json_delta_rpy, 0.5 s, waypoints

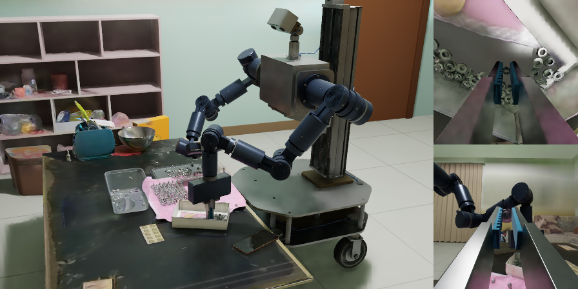R 360 6 209, 3 88 47, 100 -4 0, 12. L 464 261 12, 0 0 -100, -98 -22 0, 9. Camera 958 1674 848, -33 -88 -34, -94 35 0

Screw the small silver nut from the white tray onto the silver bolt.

{"right": {"grip": 0.00}, "left": {"position": {"x": -1.2, "y": 1.5, "z": 21.1}, "rotation": {"roll": -0.1, "pitch": 0.1, "yaw": -0.3}, "grip": 0.02}}
